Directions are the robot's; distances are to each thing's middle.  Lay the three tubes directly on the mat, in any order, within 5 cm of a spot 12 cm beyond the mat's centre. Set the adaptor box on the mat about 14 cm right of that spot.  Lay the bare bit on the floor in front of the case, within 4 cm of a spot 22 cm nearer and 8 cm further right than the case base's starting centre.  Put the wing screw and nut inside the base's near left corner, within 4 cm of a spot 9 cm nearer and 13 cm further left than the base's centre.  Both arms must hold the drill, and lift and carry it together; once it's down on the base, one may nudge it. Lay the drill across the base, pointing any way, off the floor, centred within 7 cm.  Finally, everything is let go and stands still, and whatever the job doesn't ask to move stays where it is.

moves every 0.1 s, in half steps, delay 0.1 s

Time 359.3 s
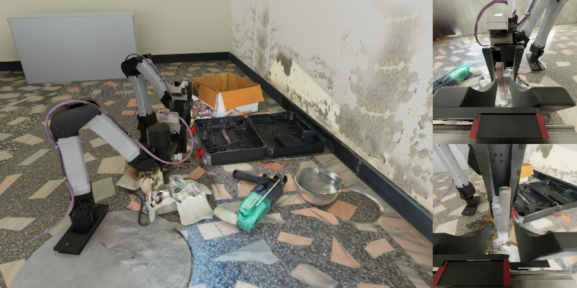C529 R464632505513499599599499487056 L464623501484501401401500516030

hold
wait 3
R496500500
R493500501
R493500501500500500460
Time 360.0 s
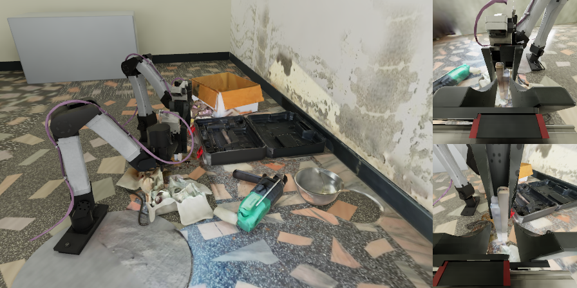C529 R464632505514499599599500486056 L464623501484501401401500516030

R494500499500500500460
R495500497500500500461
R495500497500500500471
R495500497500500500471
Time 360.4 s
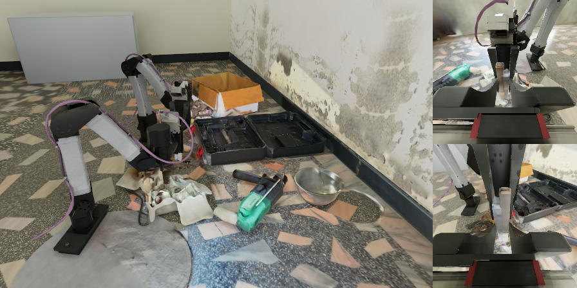C529 R464632505513499599599500487030 L465623501484501401401501516030

R495500497500500500471
R495500497 L500500500500500500538
R495500497 L500500500500500500538
R495500497 L500500500499500502532
R496498498
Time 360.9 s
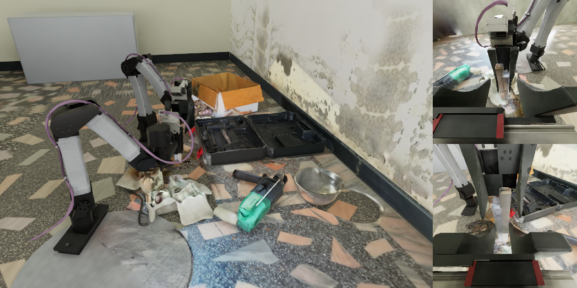C529 R464633505514500599599500486030 L465622501484501401401501516066

R498496499 L500504500
R498494499 L500506500
R498494499 L500506500
R498496490 L503506513
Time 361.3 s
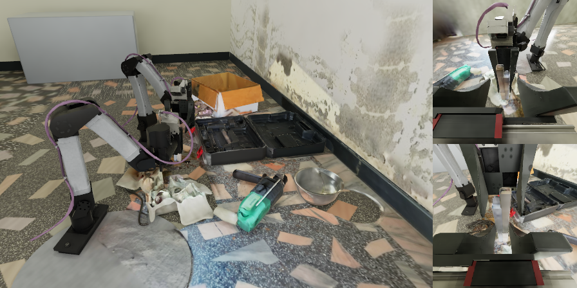C529 R463633505514500599599500486031 L464622501484501401401501516067

R498498481 L504506524
R495500464 L508504546
R495498446 L513498564
R510496434495506502490 L535498560504492495500
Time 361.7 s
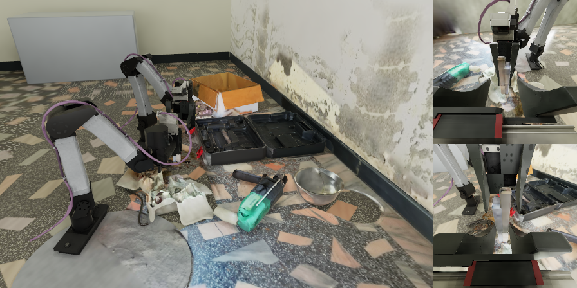C529 R463633502515500599599500485031 L465623505485501401401499515067

R522494433489508504490 L556502545512486495500
R526492446489508499490 L560498527510486489500
R534482450488508492490 L581478522507482472500
R541472449487510489490 L593484523511478472500
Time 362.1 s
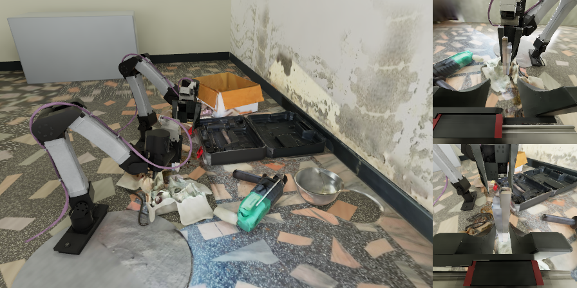C529 R465636490523510597597508477031 L472627513492508401401492507067

R544464450489510486490 L598494523514476476500
R545464444488512483490 L601498530516474472500
R544470437484514488490 L604500538520472472500
R541472440486512488490 L598498537519474474500
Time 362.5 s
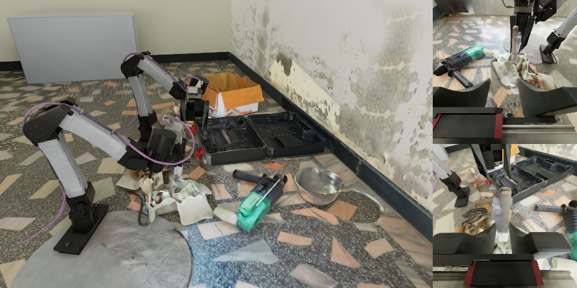C529 R470636481530519593594510467031 L483630518503519402400493495067

R542470433483514485490 L597500543522474473500
R540474424480516486490 L595506551526474475500
R535474428480514486490 L587506549525478477500
R533474425478514485490 L584506552525480477500
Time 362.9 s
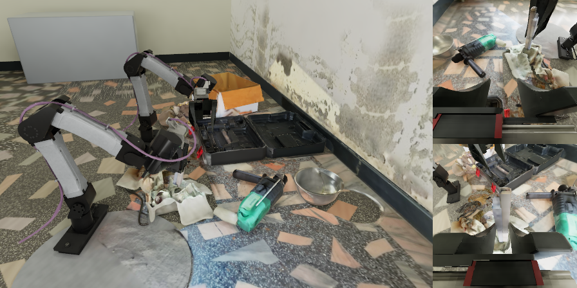C529 R473637469538530587590509457031 L494633525516530406401499483067

R526478419477514489490 L577506556527480477500
R526480415477516489490 L576506559528480480500
R521482412475516488490 L571508564529482481500
R512484412473514491490 L569508567531482482500
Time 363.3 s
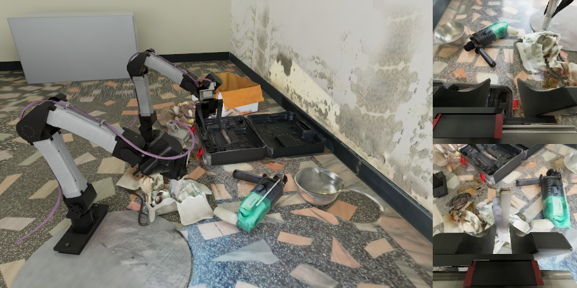C529 R473638456545542579585507447031 L501637533525542413403504474067

R507486412473514491490 L564510569533484483500
R505488413471514490490 L560508572532484485500
R498490412471514495490 L557510575534486485500
R492492416472514498490 L553508577534486485500
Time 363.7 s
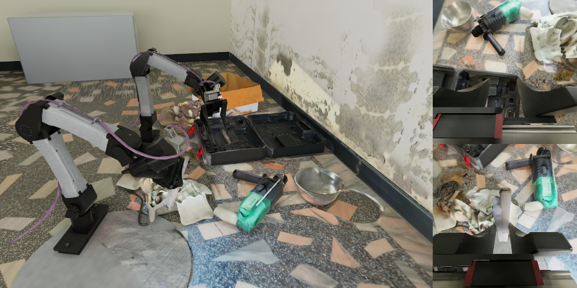C529 R470640443550555567579503439031 L507641543532554422406510468067

R493494414471512499490 L547508581536488486500
R489500414470512501490 L543508586538488490500
R490500421472512502490 L541506580536490491500
R488504420471512506490 L536508586538490492476
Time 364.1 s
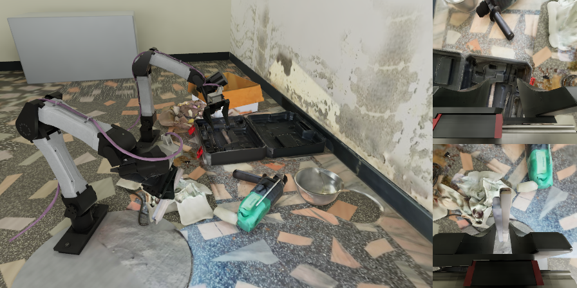C529 R465643430551567554574498432031 L510644555537566435408515464067

R487506418470512512490 L529508595541492493476
R492502429473510509490 L527504582537494493486
R494508430476510513490 L525502586538494494500
R490518429477512520490 L515502592539494497500
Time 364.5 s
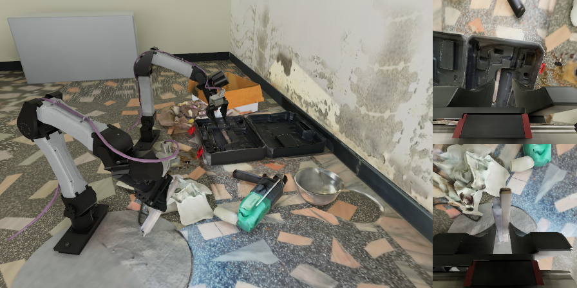C529 R461646420549578540570493429031 L510647566538577449409520463043

R495516437480510519490 L515500583535496497500
R497522434477510524490 L513500587538498499500
R495524428477512529490 L511502592543498503500
R499520439482510522490 L512498580535500502500
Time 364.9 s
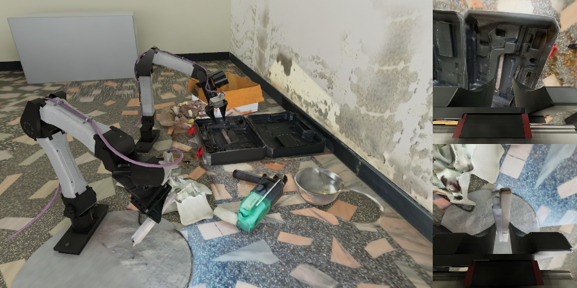C529 R458650411539588528567493426031 L508649578535586464409522465043

R499528435480510528490 L518502582538502505500
R500532431478510531490 L519508585540502509500
R500542427475510537490 L526518584543504512500
R496542431478510536490 L527520578542506514500
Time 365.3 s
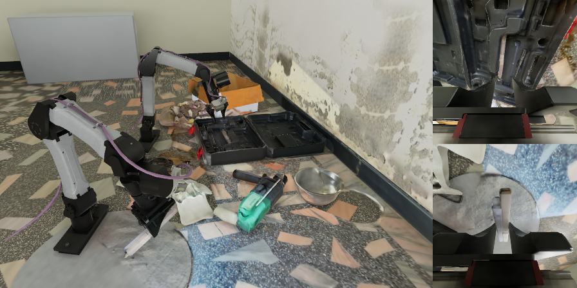C529 R457655403526595516565496424031 L508653589529593479408522469043

R496534440481510531490 L527516567536506513500
R498528450483508525490 L526510555530506510500
R499522457488508521490 L526506546523506507500
R500520464491508518490 L523504540520506505500
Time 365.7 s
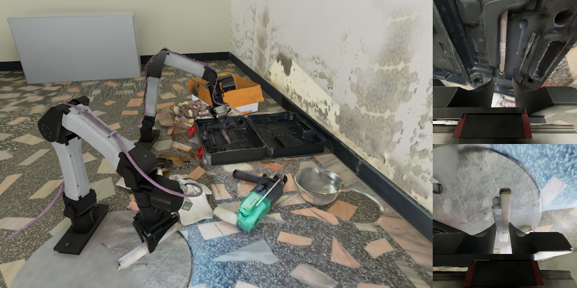C529 R456661396512599507564498423031 L510657595521598492405518474043

R502516470493506514490 L521502535516506503500
R500516473494506513490 L518502531513506504500
R502514474495506511490 L519500529513504504500
R501514476497508512490 L517502528513504504500
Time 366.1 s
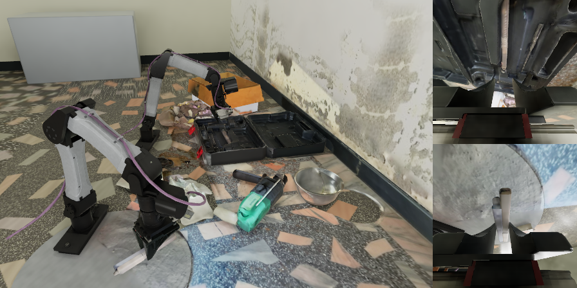C529 R455663393506600503564498423031 L512658598518598496404517477043

R503514475497508512490 L517502528512504503500
R504512478498508508490 L515500523510504503500
R504510482497506505490 L516496521508502502500
R504506487498506504490 L514494518506502501500
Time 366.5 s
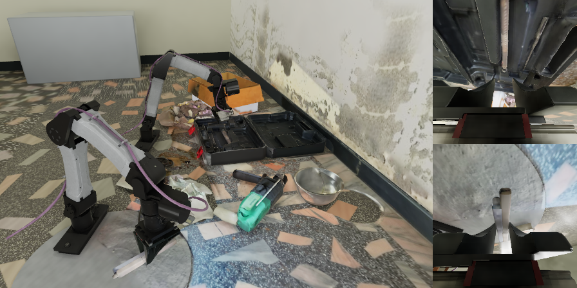C529 R455664391502600501563499423031 L512660599516599500403515479043

R503504488501506503490 L514492516
R503506490501506503490 L513492515
R504506491501506503490 L513492515
R504504493 L509496513
